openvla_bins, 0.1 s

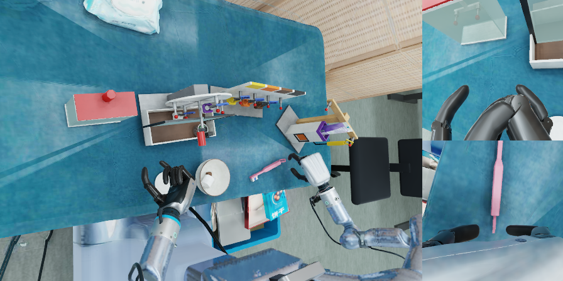R 297 89 1069, -67 -2 74, -30 -91 -29, 33, tips -8 96 116, -25 122 142, -25 80 84, -39 82 69, -57 80 61. L -141 67 715, -81 -45 39, 50 -16 85, 55, tips 31 87 124, 57 130 143, 46 80 85, 53 84 62, 67 80 48. Camera 797, 55 -5 -83

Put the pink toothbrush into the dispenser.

122 129 127 123 118 127 94 128 128 128 128 128 128 128 128 128 128 128 128 128 128 128 128 128 128 128 128 128 152 128 128 128 128 128 128 128 128 128 128 128 128 128 128 128
